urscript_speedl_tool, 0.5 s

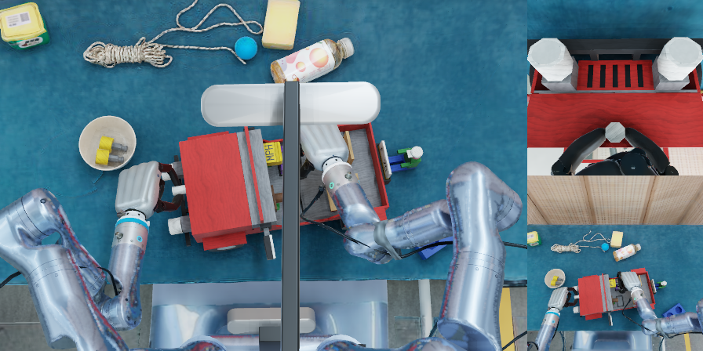R 57 1244 355, -74 67 -13, -17 0 99, 73, tips -39 87 127, -52 145 137, -53 87 95, -55 85 65, -70 83 53. L -163 1223 280, 78 62 13, -16 0 99, 16, tips 19 102 111, 43 112 135, 38 76 82, 48 75 63, 62 70 51. Camera 1346, 0 97 25, 100 0 0

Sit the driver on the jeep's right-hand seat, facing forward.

speedl(in_tool([0.011, -0.022, -0.180, 0.03, -0.28, -0.19]), a=5) # right
rq_move(57) # right
set_thumb([0.000, 0.000, 0.000]) # right
set_index([0.000, 0.000, 0.000]) # right
set_middle([0.000, 0.000, 0.000]) # right
set_ring([0.000, 0.000, 0.000]) # right
set_little([0.000, 0.000, 0.000]) # right
speedl(in_tool([-0.001, 0.000, 0.001, 0.00, -0.01, 0.00]), a=5) # left
rq_move(255) # left
set_thumb([0.000, 0.000, 0.000]) # left
set_index([0.000, 0.000, 0.000]) # left
set_middle([0.000, 0.000, 0.000]) # left
set_ring([0.000, 0.000, 0.000]) # left
set_little([0.000, 0.000, 0.000]) # left
